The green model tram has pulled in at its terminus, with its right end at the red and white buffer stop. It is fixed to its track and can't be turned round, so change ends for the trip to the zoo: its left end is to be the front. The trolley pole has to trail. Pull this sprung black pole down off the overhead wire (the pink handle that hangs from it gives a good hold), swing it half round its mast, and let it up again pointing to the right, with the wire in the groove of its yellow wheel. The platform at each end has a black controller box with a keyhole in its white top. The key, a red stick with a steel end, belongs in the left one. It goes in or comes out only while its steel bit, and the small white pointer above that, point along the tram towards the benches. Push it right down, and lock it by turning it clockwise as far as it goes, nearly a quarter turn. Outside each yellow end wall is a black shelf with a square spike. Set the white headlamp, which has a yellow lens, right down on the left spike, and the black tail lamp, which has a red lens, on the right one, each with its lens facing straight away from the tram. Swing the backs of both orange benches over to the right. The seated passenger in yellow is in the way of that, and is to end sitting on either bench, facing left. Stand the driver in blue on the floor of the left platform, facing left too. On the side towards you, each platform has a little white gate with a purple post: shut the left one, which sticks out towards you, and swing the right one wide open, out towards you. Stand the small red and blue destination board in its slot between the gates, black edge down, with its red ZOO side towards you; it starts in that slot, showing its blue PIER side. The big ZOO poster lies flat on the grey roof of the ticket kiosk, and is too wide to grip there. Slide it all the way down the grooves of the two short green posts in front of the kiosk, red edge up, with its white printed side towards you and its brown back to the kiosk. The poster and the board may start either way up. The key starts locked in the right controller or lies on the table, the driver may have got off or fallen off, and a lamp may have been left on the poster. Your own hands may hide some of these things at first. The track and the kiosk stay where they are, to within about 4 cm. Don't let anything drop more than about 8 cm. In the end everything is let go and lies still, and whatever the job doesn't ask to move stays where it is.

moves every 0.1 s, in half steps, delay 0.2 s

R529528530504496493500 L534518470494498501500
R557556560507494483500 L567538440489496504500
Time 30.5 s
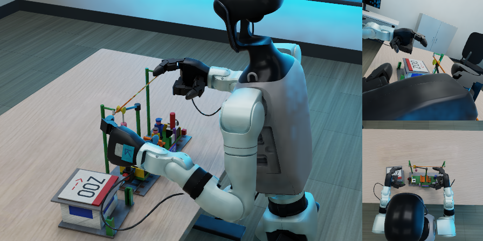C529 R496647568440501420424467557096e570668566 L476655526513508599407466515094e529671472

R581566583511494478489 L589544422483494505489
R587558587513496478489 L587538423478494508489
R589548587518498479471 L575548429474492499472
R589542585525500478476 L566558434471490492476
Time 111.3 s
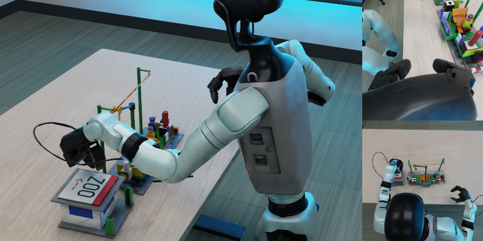C529 R532675594462563433413499549036e594653573 L452683522524597493432522570014e495656486

L473494480501520506500
L476496479503520507492
L478494479502520509492
L478494477502522509500
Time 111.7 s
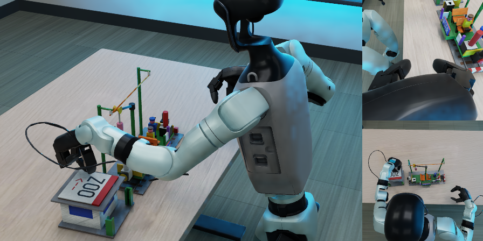C529 R532675594462563433413499549036e594653573 L448684518519597488440521577007e493653484

L478492475502524509500
L479492461502530509500
L481494451502536509500
L487494465503524505500
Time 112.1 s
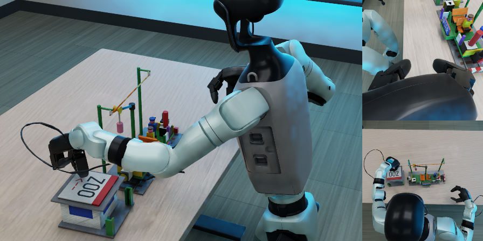C529 R532675594462563433413499549036e594653573 L445684513511598483451520585000e491649482

L495496483504512501500
L498494498
L494488499
L494490499504496501500
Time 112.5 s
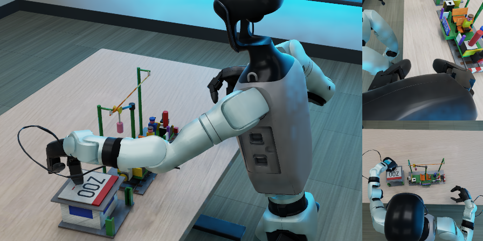C529 R532675594462563433413499549036e594653573 L444685508507598481464520591000e489645480

L494490499504496501500
L494490501504496501500
L495492503
L498494502
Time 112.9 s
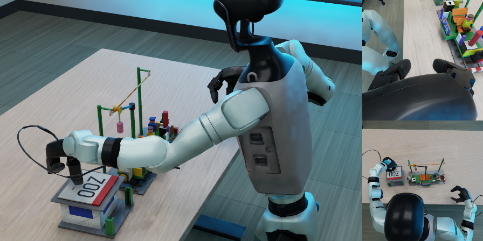C529 R532675594462563433413499549036e594653573 L443685507506598481464520591000e489645480

hold
hold
hold
hold
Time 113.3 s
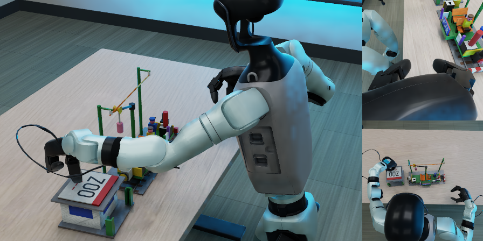C529 R532675594462563433413499549036e594653573 L443683508507598483462518591000e489645480

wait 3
L500508500
L500512500
L500518500
L500520500
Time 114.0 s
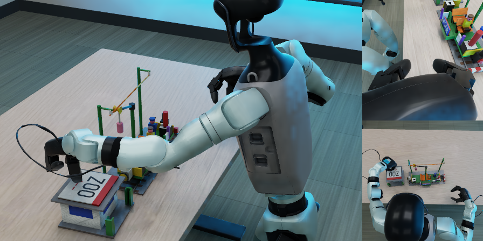C529 R532675594462563433413499549036e594653573 L443683508506598484462518591000e489645480

L502522500
L500520500
L500518502
L500520500
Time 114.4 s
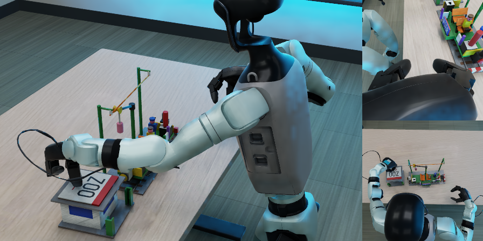C529 R532675594462563433413499549036e594653573 L443686507506598484462517591000e489645480

L502520502
L500500500500500500500
L500500500
hold
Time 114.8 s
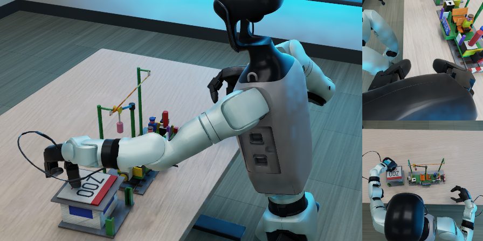C529 R532675594462563433413499549037e594653573 L442687508505599485461515591000e489644481

hold
hold
hold
L504504501
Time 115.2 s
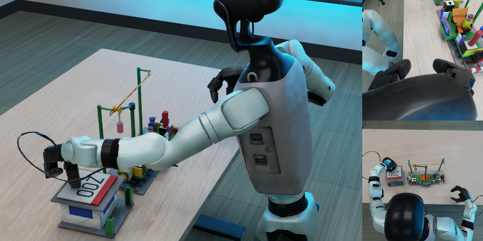C529 R532675594462563433413499549037e594653573 L442687508506599485461516591000e489644481

L504508501
L515508497
L526508491
L536508491
